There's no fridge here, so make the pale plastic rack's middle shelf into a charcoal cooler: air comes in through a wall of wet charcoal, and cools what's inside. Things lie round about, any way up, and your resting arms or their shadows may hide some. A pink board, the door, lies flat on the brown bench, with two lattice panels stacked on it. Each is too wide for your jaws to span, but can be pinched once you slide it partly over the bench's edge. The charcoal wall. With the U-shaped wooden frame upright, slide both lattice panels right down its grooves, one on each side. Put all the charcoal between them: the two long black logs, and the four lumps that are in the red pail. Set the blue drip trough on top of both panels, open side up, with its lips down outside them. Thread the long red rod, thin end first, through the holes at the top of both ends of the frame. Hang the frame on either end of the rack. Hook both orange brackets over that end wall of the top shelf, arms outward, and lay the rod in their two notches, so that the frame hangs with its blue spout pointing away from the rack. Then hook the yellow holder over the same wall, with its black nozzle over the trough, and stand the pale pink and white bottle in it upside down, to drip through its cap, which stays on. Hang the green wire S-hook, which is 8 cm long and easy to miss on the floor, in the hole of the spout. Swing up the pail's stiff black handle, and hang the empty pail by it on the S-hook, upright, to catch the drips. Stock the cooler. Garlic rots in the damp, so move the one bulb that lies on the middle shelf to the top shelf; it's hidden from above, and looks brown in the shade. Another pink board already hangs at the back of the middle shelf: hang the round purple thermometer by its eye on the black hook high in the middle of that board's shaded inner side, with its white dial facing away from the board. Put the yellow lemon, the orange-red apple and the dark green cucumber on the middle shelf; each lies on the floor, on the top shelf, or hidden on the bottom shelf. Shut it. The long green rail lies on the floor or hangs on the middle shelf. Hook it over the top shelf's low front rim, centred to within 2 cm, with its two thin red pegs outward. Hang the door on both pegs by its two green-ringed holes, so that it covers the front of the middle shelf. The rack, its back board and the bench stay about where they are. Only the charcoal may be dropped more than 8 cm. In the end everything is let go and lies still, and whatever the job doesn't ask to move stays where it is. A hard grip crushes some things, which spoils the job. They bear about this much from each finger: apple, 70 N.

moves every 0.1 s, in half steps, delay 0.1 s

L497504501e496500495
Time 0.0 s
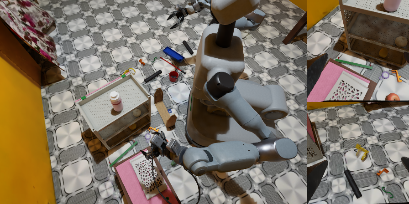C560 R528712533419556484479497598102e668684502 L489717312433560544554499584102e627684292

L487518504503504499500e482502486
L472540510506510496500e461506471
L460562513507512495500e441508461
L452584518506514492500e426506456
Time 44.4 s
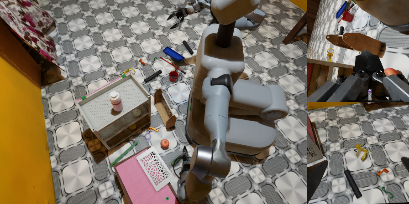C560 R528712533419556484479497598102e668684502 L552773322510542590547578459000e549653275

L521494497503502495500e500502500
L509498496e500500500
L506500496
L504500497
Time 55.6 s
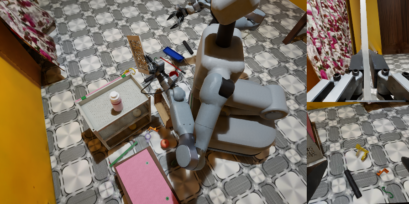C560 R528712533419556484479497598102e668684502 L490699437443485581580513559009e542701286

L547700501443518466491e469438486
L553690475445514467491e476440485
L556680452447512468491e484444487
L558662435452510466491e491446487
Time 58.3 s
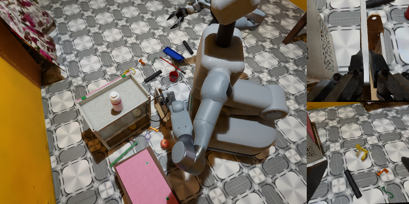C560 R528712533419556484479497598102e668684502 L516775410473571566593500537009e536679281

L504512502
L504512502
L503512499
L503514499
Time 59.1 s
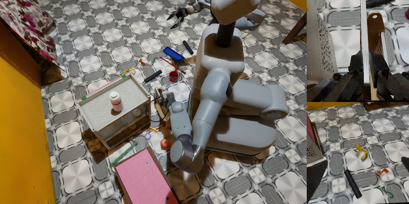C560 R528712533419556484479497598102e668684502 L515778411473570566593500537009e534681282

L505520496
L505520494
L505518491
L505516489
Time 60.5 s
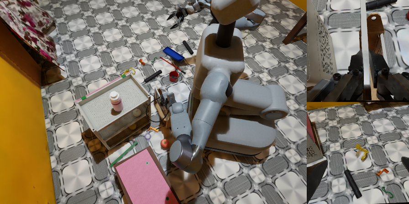C560 R528712533419556484479497598102e668684502 L515779411471567568593501538009e534682282

L507508490
L507508490503498499491
L507512490
L506518492
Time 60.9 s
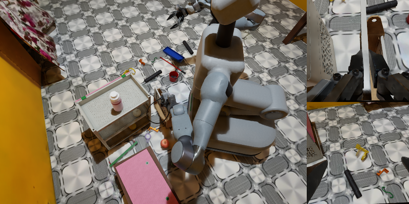C560 R528712533419556484479497598102e668684502 L515778411470564570592501539009e536681281

L508522493499500497491
L507522490
L508522488
L508524488
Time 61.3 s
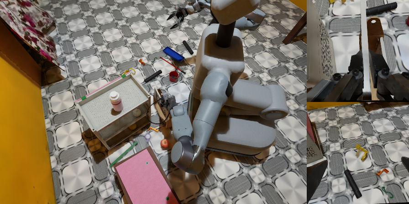C560 R528712533419556484479497598102e668684502 L515779411470563571592501539009e535682282

L510528489
L510530489
L511528488
L512526486
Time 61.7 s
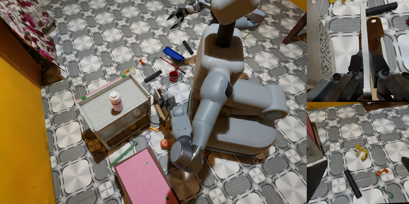C560 R528712533419556484479497598102e668684502 L515780412470563572592501539009e535683282

L512530486
L512534486495500497491
L511536483495500497491
L513534480494500495491
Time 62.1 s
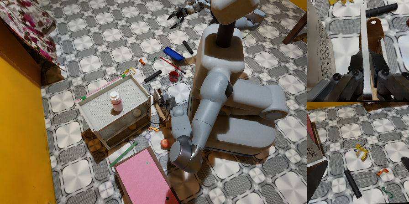C560 R528712533419556484479497598102e668684502 L514780413469561573592501538009e534684283

L500500500500500500491
hold
L501504498
L501504498
L503506495502500501491
L505508491504498502491
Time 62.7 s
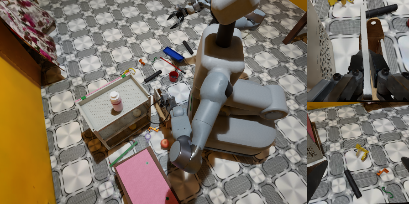C560 R528712533419556484479497598102e668684502 L514780413468560573592502539009e535684283

L505510489504498500491
L506514488504498500491
L507516486504498500491
L510518485503498499491
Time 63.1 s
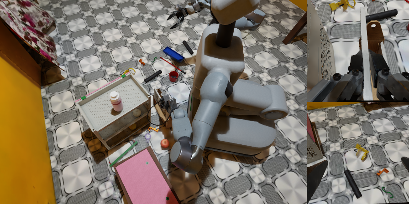C560 R528712533419556484479497598102e668684502 L514780413467556576592501540009e535684282

L511522483503498499491
L512524481
L513528480498498499491
L513532480500498500491
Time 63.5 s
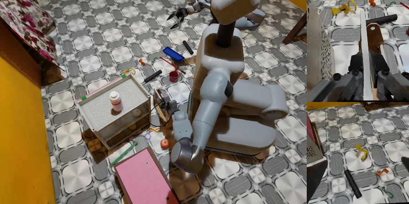C560 R528712533419556484479497598102e668684502 L514780412464550579591501541009e536685282

L512540481
L512546481494500495491
L513552480492500494491
L500500500500500500491
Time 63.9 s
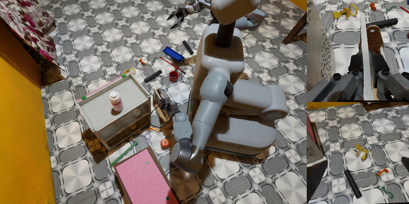C560 R528712533419556484479497598102e668684502 L514780412464548580591501541009e536686282

L500500500
L501498503
hold
hold
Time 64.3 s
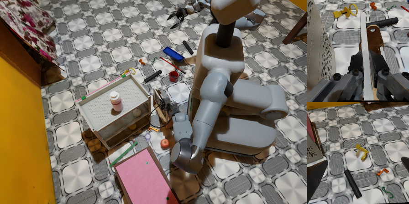C560 R528712533419556484479497598102e668684502 L514780412464549579591501541009e536686282

hold
L503502499504500502491
L504504497507500504491
L505508496508498502491
L505510494506498501491
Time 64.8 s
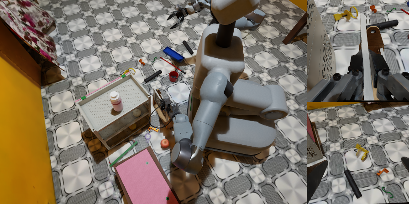C560 R528712533419556484479497598102e668684502 L514780412462545581591501542009e536686282

L507512490504498500491
L510516489504498500491
L511518488504500502491
L512522486502500501491
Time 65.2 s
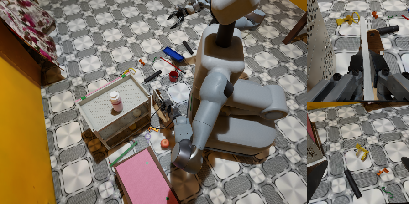C560 R528712533419556484479497598102e668684502 L514780411460539583590501543009e536688283

L511530488
L511538488
L514542487
L514550485493500496491
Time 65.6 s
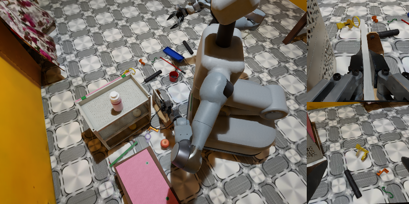C560 R528712533419556484479497598102e668684502 L513780412459536584590501543009e536689284

L500500500500500500491
L500500500
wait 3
L502502496502500501491
L503504495505498503491
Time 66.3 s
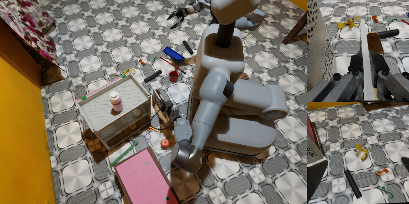C560 R528712533419556484479497598102e668684502 L513780411459536584590501543009e536690284

L504506493507498504491
L507510495505500503491
L506512492504500502491
L508514488504498502491
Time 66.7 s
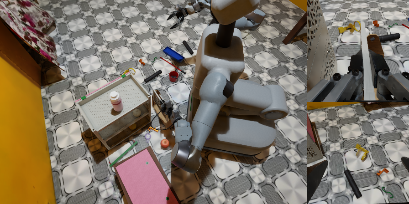C560 R528712533419556484479497598102e668684502 L513780411457530585590501544009e536691284

L509516487504498502491
L511520488504498502491
L510530489
L508542488
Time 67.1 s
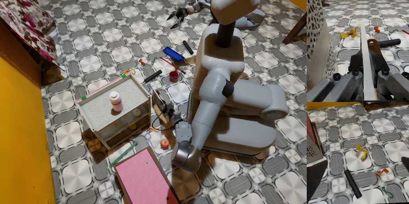C560 R528712533419556484479497598102e668684502 L514778410455524586589501546009e536693285

L500500500500500500491
L500500500
L502494496
L503494495
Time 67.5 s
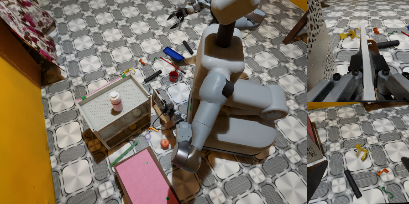C560 R528712533419556484479497598102e668684502 L515778410455524586589501546009e537693285

L501496498
hold
hold
L500504496504500502491
L499510493505498503491
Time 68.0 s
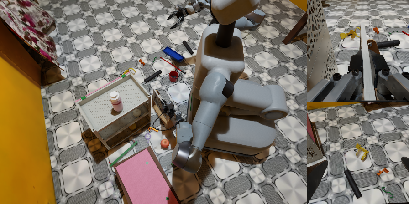C560 R528712533419556484479497598102e668684502 L514777409455522586589501546009e537693284

L499518488504496502491
L501520489504498502491
L500500500
L500500500500500500491
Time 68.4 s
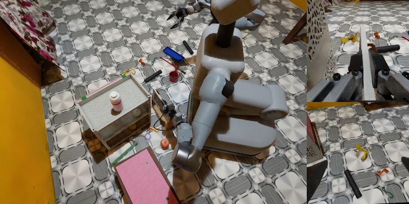C560 R528712533419556484479497598102e668684502 L515777409454520587588500547009e537694285

hold
hold
hold
hold
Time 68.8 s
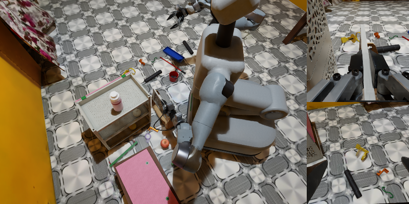C560 R528712533419556484479497598102e668684502 L515776409454519587588500547009e537694285

L499498497
L500494496503500504491
L498494495
L496498494501498503491
L495494493503498504491
L495494493
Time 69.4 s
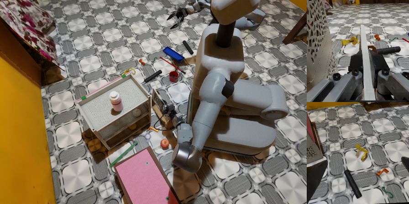C560 R528712533419556484479497598102e668684502 L515775408453516587588501547009e538694284

L495502493502498501491e516504495
L496506495e515510497
L497510496
L496506498
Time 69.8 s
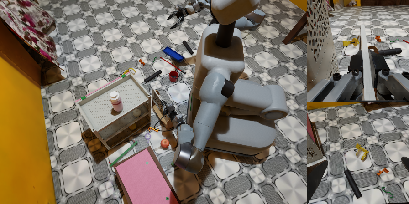C560 R528712533419556484479497598102e668684502 L514775407452515587588501548009e539695284

L500500500
hold
hold
hold
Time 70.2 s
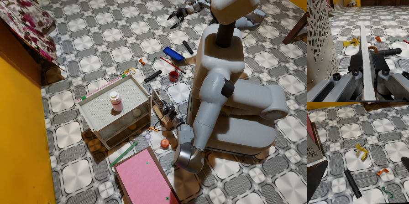C560 R528712533419556484479497598102e668684502 L514775408452515587588501548009e540695284

hold
L496488498
L496474500
L495476502
L496486503
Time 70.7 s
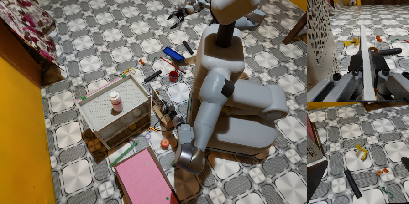C560 R528712533419556484479497598102e668684502 L514772407452515587588501548009e540693283

L497496501
L497496501
L496496503
L498496504
L499496502
L499496502
L498496504
L498496504
L499496502
L499496502
L499496502
L498496504
L498496504
L497496501
L497496501
L497496501
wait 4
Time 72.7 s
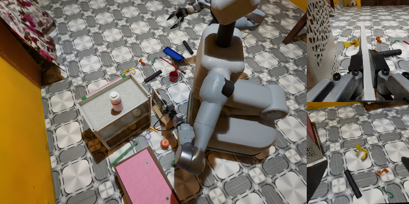C560 R528712533419556484479497598102e668684502 L514772407452515587588501548009e540693283

hold
L500504500498498499491
L502508501
L503510499
L504512500499500497491
L503512499
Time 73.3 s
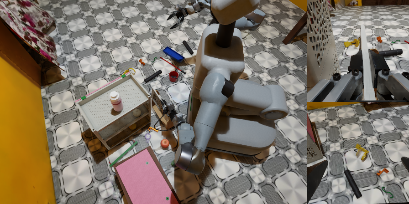C560 R528712533419556484479497598102e668684502 L513773407451516586587501549009e540693283

L504512500
L504514500
L504514500e513508497
L504514500e514508498
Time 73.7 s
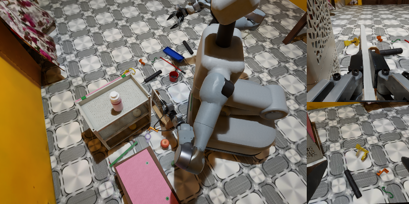C560 R528712533419556484479497598102e668684502 L514774408452516586587500549009e540694283

L502512496
L501512498
L502512501
L504514500
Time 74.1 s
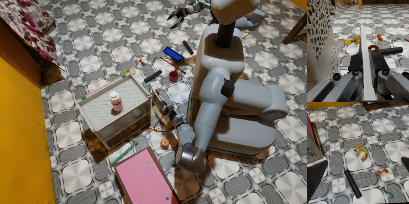C560 R528712533419556484479497598102e668684502 L514775407452516586587500549009e541695283

L504518500
L500500500500500500491
hold
hold
